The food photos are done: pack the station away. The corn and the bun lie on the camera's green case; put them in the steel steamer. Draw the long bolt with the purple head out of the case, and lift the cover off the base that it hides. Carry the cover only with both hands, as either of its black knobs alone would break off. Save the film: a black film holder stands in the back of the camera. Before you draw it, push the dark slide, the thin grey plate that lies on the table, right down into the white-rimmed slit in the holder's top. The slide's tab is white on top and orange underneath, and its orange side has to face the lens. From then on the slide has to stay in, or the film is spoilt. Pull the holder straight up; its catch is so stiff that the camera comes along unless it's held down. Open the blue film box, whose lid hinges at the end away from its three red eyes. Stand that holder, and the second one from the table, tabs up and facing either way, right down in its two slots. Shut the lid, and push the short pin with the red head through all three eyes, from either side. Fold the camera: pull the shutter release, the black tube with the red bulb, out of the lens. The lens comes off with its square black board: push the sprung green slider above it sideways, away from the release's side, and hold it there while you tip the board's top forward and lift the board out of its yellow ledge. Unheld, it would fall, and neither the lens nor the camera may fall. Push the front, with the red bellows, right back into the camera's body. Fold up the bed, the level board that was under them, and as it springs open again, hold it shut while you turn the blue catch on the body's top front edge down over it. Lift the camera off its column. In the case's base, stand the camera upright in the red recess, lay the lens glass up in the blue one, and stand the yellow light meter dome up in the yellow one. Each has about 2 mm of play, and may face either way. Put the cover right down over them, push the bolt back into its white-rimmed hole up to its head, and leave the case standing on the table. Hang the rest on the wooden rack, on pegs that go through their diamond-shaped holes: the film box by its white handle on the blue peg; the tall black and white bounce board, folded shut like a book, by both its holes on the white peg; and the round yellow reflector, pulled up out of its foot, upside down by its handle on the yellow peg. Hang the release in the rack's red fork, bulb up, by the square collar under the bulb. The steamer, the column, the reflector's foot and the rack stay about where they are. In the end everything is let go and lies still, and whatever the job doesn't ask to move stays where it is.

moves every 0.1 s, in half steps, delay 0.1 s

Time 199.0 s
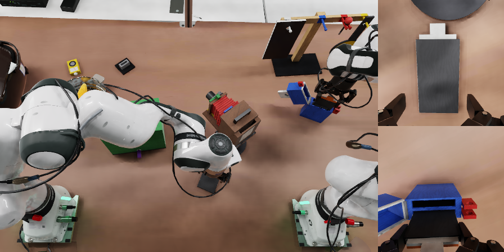C565 R645739382496599487591499459077e627604295 L524763311501600500591499459089e424630310

R500534510
R500534510
R500536510
R500532508
R500528508
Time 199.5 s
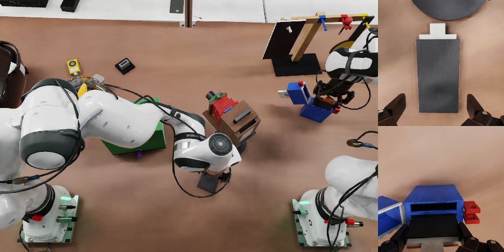C565 R645742383496599487591499459077e628604297 L524763311501600500591499459089e424630310

R500522508
R500520508
R500518508
R500518508
R500516508
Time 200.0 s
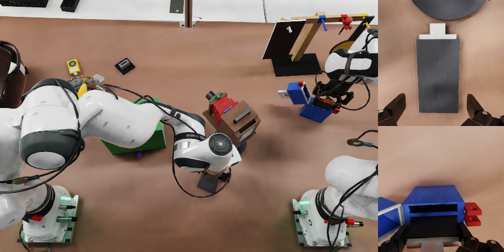C565 R645744383496599486591498459077e629605298 L524763311501600500591499459089e424630310

R500512508
R500506508
R500500506
R498500504
R498500504
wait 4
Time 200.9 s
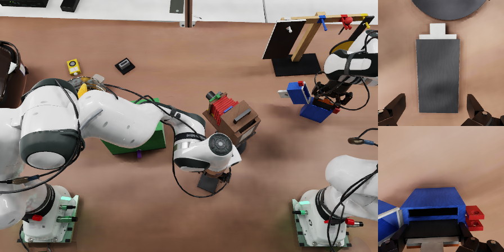C565 R646746383496599486591498459077e631605300 L524763311501600500591499459089e424630310

R498500502500500502514 L500514500
R498500502500500502513 L502530500
R498500502500500502513 L502544500
R498500500500500502509 L504556502
R498472500 L506562504
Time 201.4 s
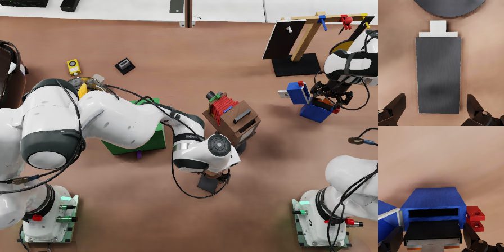C565 R646746384495599486591499459090e631605300 L523766310501600499591499459089e424630311

R500444500 L508564506
R500418496 L510554506
R498400492 L512542506
R496416488 L514528508506504502500
R494418484 L516516510508504502500
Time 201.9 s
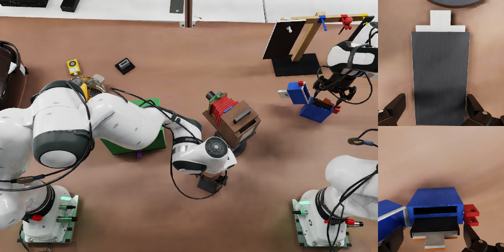C565 R646739386495599485591498459090e629605299 L522774310500600497592498460089e427634312

R493426482 L518512509508504500500
R491430482 L518510511508504500500
R492446484 L518510511508504500500
R492450484 L518510511508502500500
R492454484 L516510510506502500500
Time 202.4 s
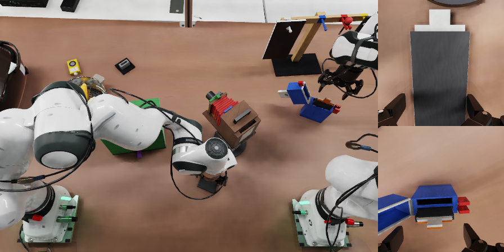C565 R647729386497599485591497459090e625604293 L522774310501600498591499459089e427635312

R490456484 L512510506
R490456486 L506508504
R490458484 L500504504
R490458484
R490458484 L496496500
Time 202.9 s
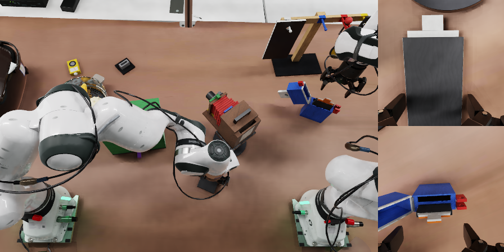C565 R647725385497599485591497458090e624604291 L524776311501600500591499459089e429637311

R488462484 L496496500
R488468486 L494496500
R488474486 L494496500
R488476484 L496496498500500502460
R488478484 L496496498500500502460
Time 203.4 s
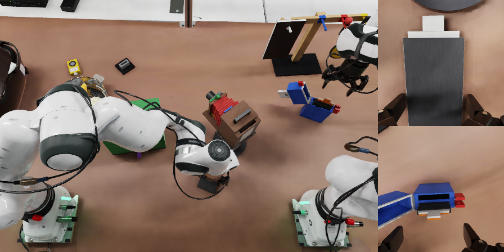C565 R647722385497599485591496458090e622603290 L524776311501600500591500459089e429637311

R488478484 L498496498500500500460
R490480486 L498496498500500500460
R494488490 L500496498500500500460
R494496492 L500496498500500500460
R496506492 L498496498
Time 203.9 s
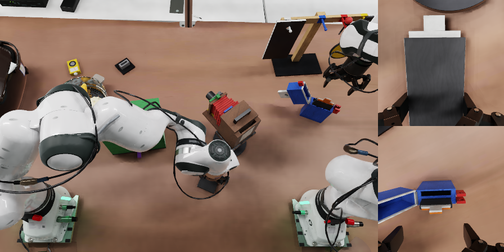C565 R646718384495599486591499459090e621603288 L524776311500600500591500459076e429637311

R498510494 L498496498
R500508496 L498496498
R502506502 L498496500
R502502506 L498496500
R500502506 L498496502
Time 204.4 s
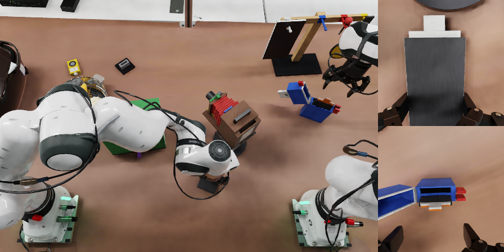C565 R645719383495599486591499459090e620603287 L524776311500600500591500459076e429637311

R500502506 L498496502
R500502506
hold
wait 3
R472490505496510504500 L498480500
R444478508492518508500 L498460500
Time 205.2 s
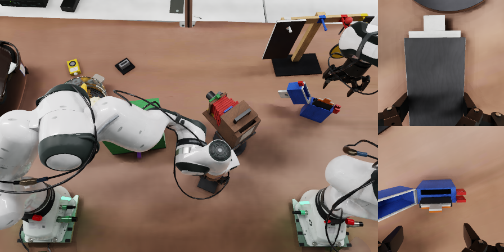C565 R645719384494599487591500459090e620603287 L524776311500600500591500459076e429636311

R420468510490526512500 L496440498
R436468510490520508500 L496448498
R432462512488522510500 L490440496498502498490
R428458512486524512500 L484436496
R416454514486528514500 L480428495496502498490
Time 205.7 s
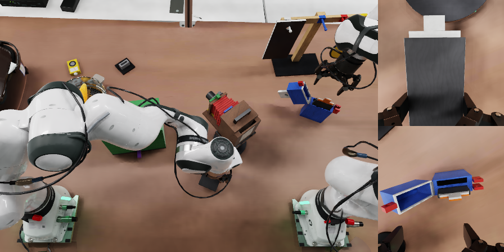C565 R633716385486598485586504449090e620603286 L525766312500600503591501458076e426632310

R436464514488522510500 L482446495494502498490
R436466514486522510500 L476436495494506496490
R430464514486524512500 L472430493494508496490
R418460516484528514500 L468418491494510494490
R434466516486522510500 L472430491492510496490
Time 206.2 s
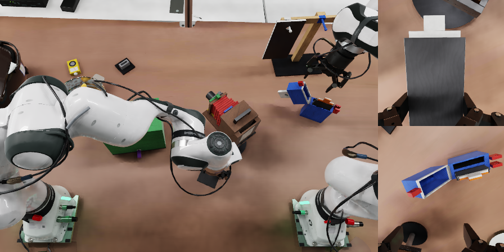C565 R620710386477596483577508437090e619604286 L523754312503600504590500457076e419624309

R432466516484522512500 L468424491492510494490
R426464516484524514500 L468420491492512494490
R416460518482526517500 L468412493492512494490
R432468516486520512500 L472430493494510494490
R430466516484522512500 L472426493494510494490
